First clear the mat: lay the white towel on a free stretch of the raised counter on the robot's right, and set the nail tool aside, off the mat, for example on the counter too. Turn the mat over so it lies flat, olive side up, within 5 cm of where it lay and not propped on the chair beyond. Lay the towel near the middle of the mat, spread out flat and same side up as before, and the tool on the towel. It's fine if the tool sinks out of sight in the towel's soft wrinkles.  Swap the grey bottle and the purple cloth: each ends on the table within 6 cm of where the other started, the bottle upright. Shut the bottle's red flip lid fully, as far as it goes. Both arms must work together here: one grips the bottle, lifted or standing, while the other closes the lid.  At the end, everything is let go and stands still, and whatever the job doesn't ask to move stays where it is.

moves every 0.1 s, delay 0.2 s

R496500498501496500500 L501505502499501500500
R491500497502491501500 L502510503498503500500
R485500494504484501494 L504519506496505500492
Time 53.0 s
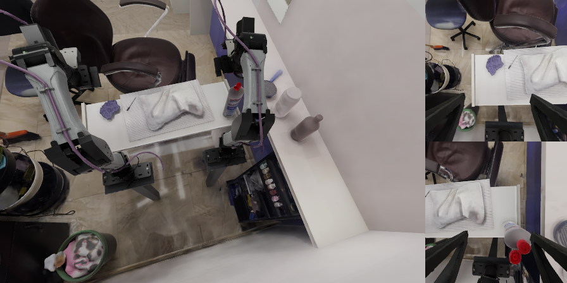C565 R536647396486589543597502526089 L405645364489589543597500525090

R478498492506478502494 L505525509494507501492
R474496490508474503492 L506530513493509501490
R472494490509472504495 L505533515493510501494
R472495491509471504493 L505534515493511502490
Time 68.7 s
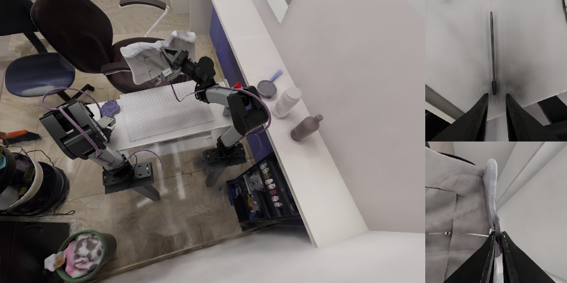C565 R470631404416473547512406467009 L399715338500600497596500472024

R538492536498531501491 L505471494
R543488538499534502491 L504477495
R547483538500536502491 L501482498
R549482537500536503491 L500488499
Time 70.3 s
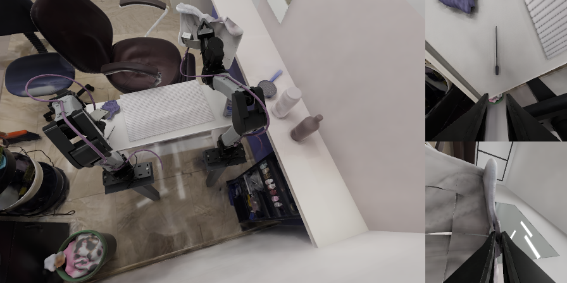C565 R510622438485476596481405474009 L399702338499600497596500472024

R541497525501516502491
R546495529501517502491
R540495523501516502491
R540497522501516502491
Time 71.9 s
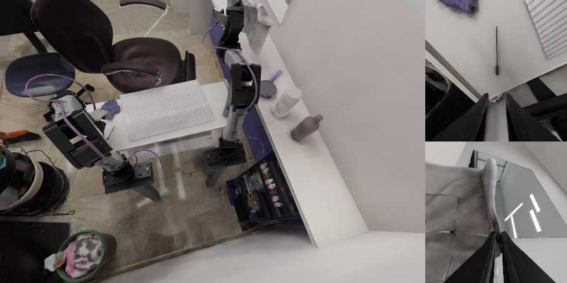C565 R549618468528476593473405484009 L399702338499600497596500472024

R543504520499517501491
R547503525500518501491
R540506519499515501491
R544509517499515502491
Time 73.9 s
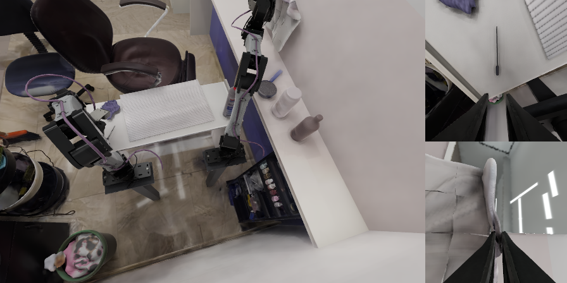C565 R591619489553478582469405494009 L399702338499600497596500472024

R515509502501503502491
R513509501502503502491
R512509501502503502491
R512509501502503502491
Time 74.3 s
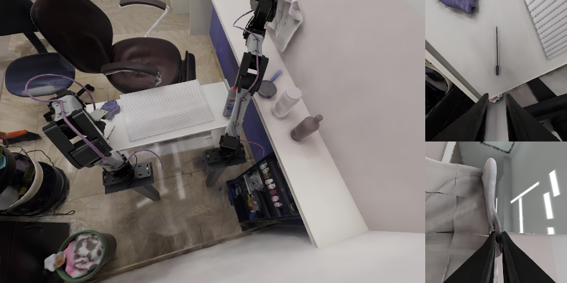C565 R594619489553478582469405495009 L399702338499600497596500472024

R512508501502504502491
R511506500502504502491
R508502499502503501491
R505496497503502501491
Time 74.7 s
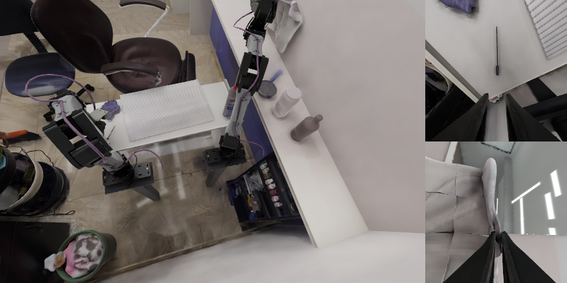C565 R595622490553479582470405496009 L399702338499600497596500472024

R502492496503502500491
R501493497
R500496498
R499498499
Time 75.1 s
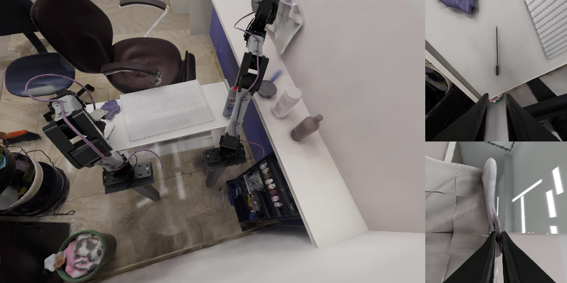C565 R596622490555479581471404495009 L399702338499600497596500472024

hold
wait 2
R491511497499499501491
R483523495499499502491
R474533492498500504491
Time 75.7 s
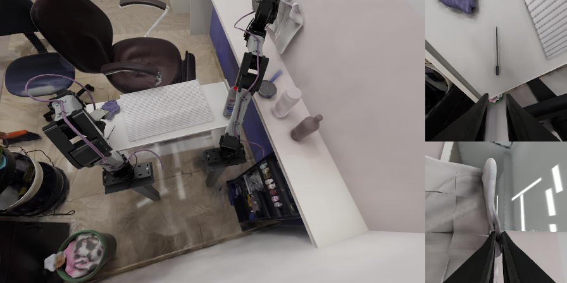C565 R597621490556478580471405494009 L399702338499600497596500472024

R464528489498499506491
R463510485502499506491
R462499481503500509491
R465498480503501512491
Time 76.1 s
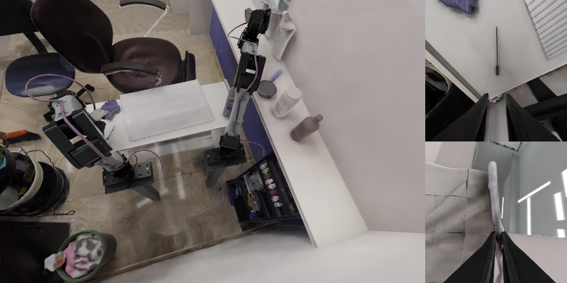C565 R590637490557486581475403501009 L399702338499600497596500472024

R469503481501501512491
R469513483498501517491
R470523484495501521491
R478522486494501518491
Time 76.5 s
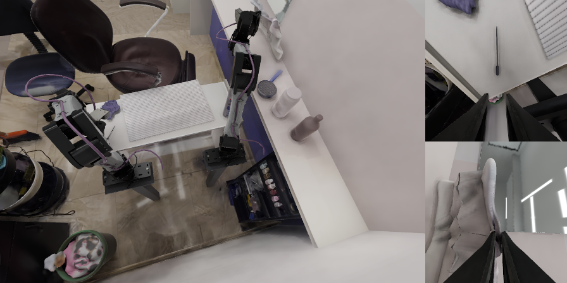C565 R578639486557489581484401498009 L399702338499600497596500472024

R479525486493501520491
R480528486491502523491
R482530486490502526491
R482529486490501528491
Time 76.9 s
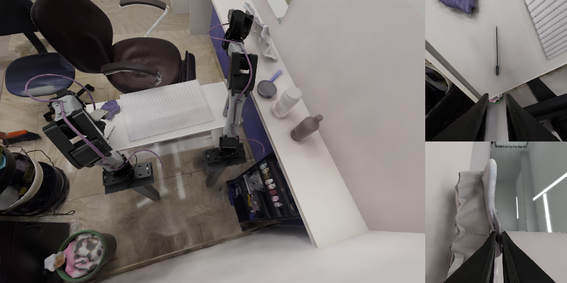C565 R571644484558502581502400502009 L399702338499600497596500472024

R484524487491501529491
R486520487491501530491
R484519487491500530491
R481523487490499530491
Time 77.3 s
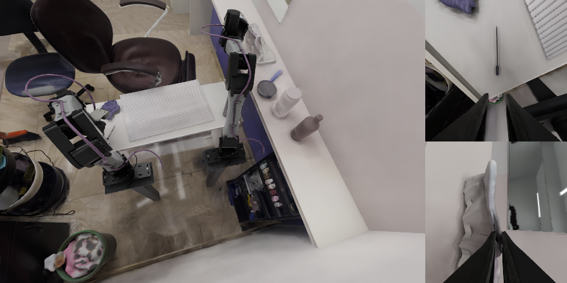C565 R566654482557524579527404509009 L399702338499600497596500472024

R480529486489499530491
R480532486488498529491
R481534487487498528491 L501486500
R482536488487498527491 L501472500
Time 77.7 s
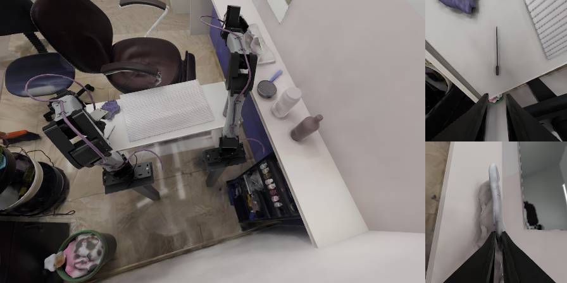C565 R562657481548541577552415513009 L399702338499600497596500472024

R482539489487499526491 L508464504501492502500
R484544489486499526491 L517463506500484503500
R484548489485499526491 L526472505499477503506
R483547489485499526491 L527480505498473504506
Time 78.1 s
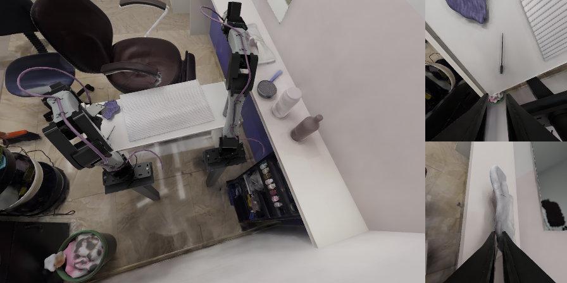C565 R557660479536555576570431517009 L398695341497600500597503475024

R484546488486499524491 L524486503499469505506
R484545488487499522491 L522487503500467506500
R486546488487498519491 L519486504502466507505
R486548488488498517491 L518485505504466508500
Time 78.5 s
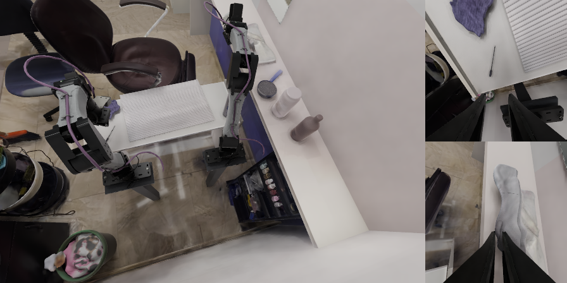C565 R554667479524565573582447521009 L407689345496600501599504491030

R489542489489499512531 L518487504505466507505
R492536489490499508531 L518488504506466507500
R494529491492499505524 L517489503507467507505
R495526490492499504500 L517490504508467507500
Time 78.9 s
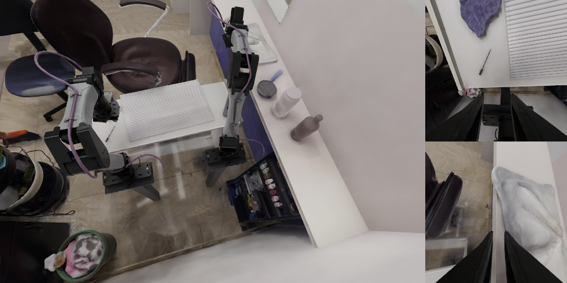C565 R552673477514570570589460523015 L415686349492600502598508518036

R489514484492499503500 L517491503510467506505
R483502479492499503500 L516492503511467506500
R475493472493498504496 L513493502511469505500
R466483467495498505500 L510495501510472504500
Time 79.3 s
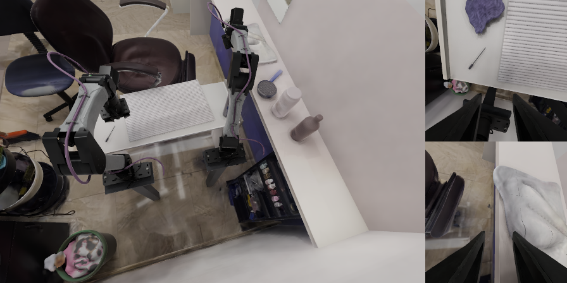C565 R551675477512572568590463523039 L425684351488599506588508547043

R460474464497497506500 L508497501509475504500
R470475470499498505500 L503498499507481504500
R471484471499498507490 L503499499507482504506
R470497468497498508490 L503500499508482504506
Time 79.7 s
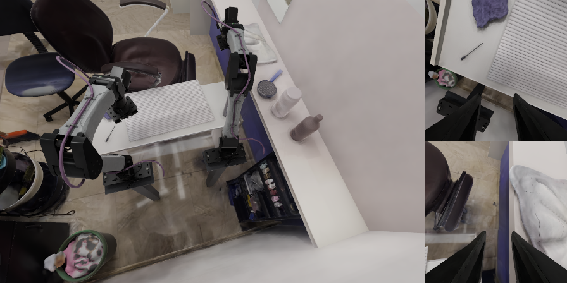C565 R542672471507574566591468526036 L431683352485598511575504566044

R463503465497497510494 L507501500509482503500
R466499473499496509500 L503502499507485503500
R464492475502496510490 L503503498507484503500
R465488476503497511490 L504504498508484503500
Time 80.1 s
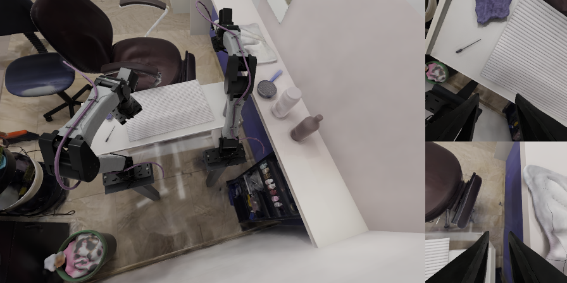C565 R533672463502576565592474528026 L435682353485598515565499576049

R460490471503496511494 L507504497509483502500
R465490476502496510500 L503503498508485503500
R465492476502496510491 L502503499508484502505
R466495475502497510492 L503504499508484502505
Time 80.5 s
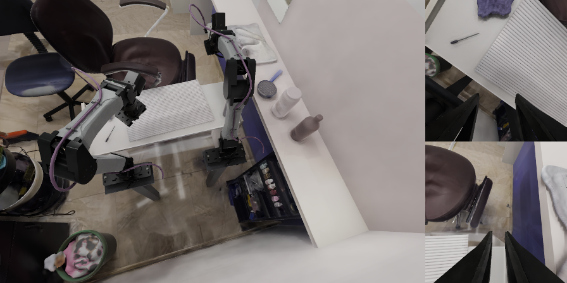C565 R523671456493575566593481531017 L439683352485597518556493583049

R462500470502497511500 L506505497509483501500
R467497475502497509500 L503504497508486501500
R469498477503498510500 L502503498509485501500
R470501478504498510500 L503504498509484500500
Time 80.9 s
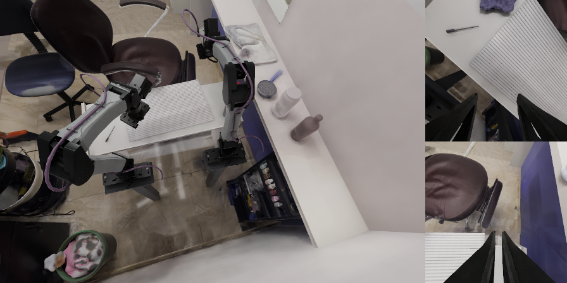C565 R512672449485574566593489534008 L443683352485596522545487588054

R466508472503498510500 L506505498510483500500
R471505478503498508500 L503505498508486501500
R476510483504499507491 L502509498508485500506
R482516486506501506491 L501513499509485500506
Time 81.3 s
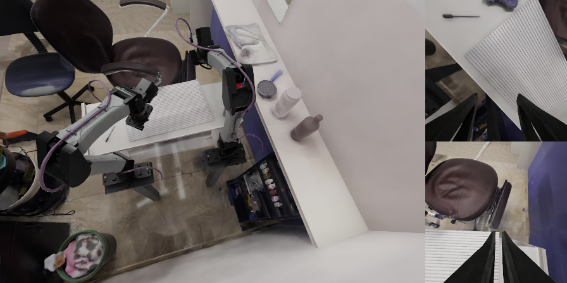C565 R502676442478571567593495536008 L447684352485595526533480592054

R483526483506502505500 L504518498509484500500
R486518487505502504500 L501513499509487500500
R488516494506502504500 L497515502508489501500
R489518500507502503500 L494518502506492502500
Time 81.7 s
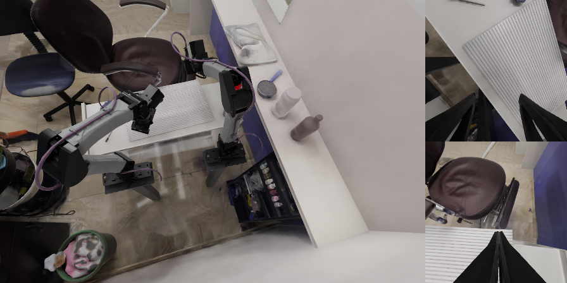C565 R496686436474569567593499537000 L451688351485595529522474594059

R488532497505502502500 L493522502505494503500
R490533495 L493517502504496503500
R490537496 L494511502504497504500
R491532500 L494505502503498504500
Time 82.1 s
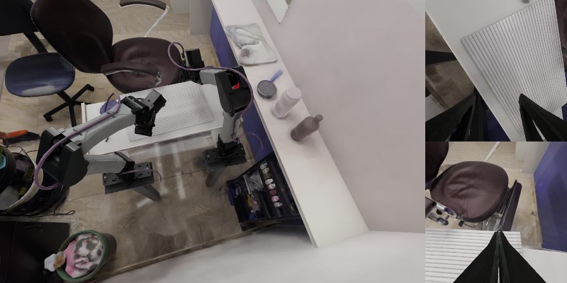C565 R492690436472564571593501536000 L451693350485594531515471595059

R490532500502502500500 L493504501502498504500
R491532498 L492504499501499505500
R494525497 L492504498501499505500
R496519498 L492504498501499505500
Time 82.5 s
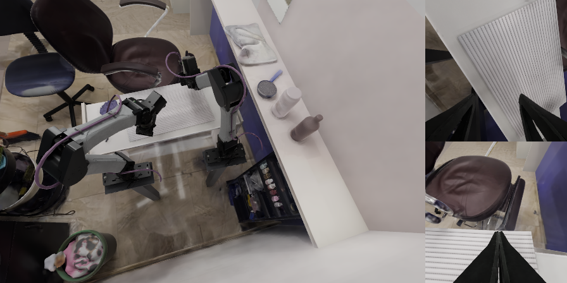C565 R488702435472564571593501536000 L452695351486593533513469594059

R498517497 L492504498501499505500
R498517496 L495502499501499503500
R499518494 L497500500
R499518494
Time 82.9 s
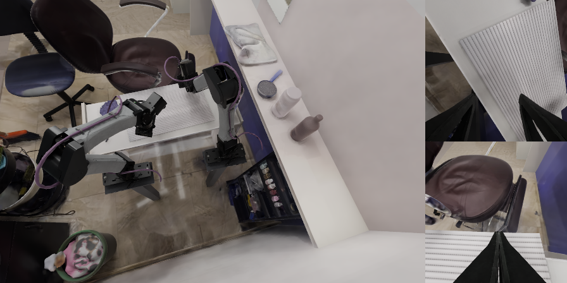C565 R486706436472563573594501535000 L450696351483593533513469594059

R500518494
R500519494
R500517493
R501514493
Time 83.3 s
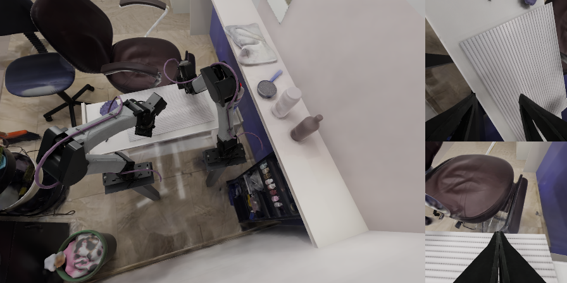C565 R485709436472562573594501535000 L449696351481592534513468594059

R502511493
R503510493
R503511492498500497500
R503511492498500497500
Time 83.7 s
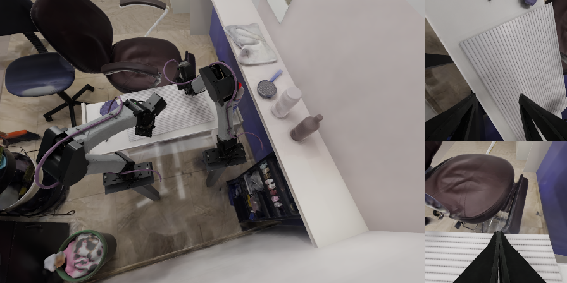C565 R485710437472562573594501535000 L449696351481592533513469594059

R503510493498500497500
R502507496
R501504498
hold
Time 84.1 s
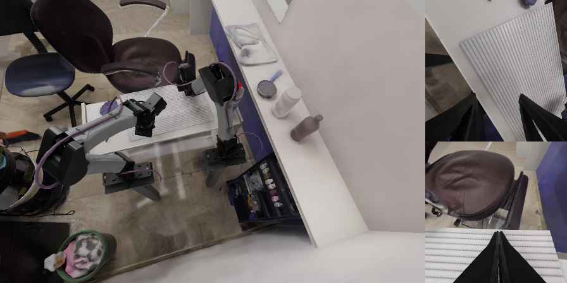C565 R485712435473563573594500535000 L449696351481592534513468594059

hold
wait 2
R500506500
R500512500
R500511500
